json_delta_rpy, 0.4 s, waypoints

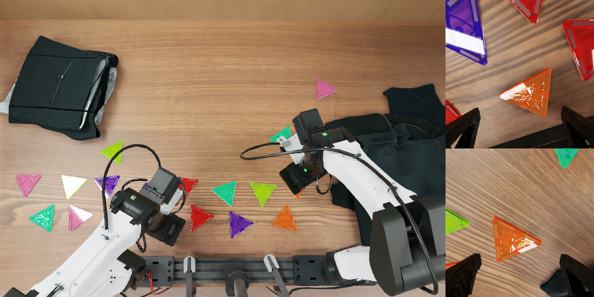R 236 -187 47, -1 -1 -100, 54 -84 0, 84. L 114 186 43, -1 0 -100, -44 -90 0, 85. Camera 26 28 899, 32 0 -95, -1 -100 0

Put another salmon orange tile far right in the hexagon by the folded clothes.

{"right": {"position": {"x": -4.5, "y": 0.0, "z": -4.4}, "rotation": {"roll": 0.0, "pitch": 0.3, "yaw": -0.8}, "grip": 0.93}, "left": {"position": {"x": 2.9, "y": -1.9, "z": 3.1}, "rotation": {"roll": -0.8, "pitch": -1.0, "yaw": 0.0}, "grip": 0.93}}
